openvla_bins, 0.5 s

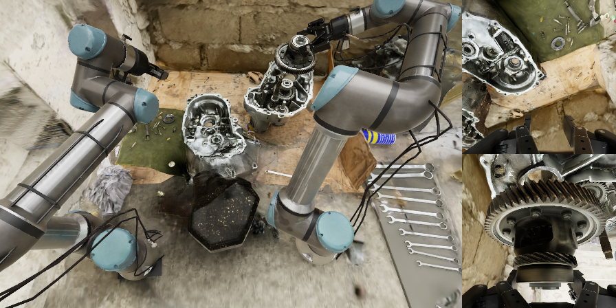R 257 -421 944, -90 18 40, -4 88 -47, 75. L -245 -281 862, 28 -9 96, -84 -50 20, 46. Camera 986, -2 -48 -88

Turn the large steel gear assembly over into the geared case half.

129 129 132 128 128 128 99 124 129 129 120 124 120 134
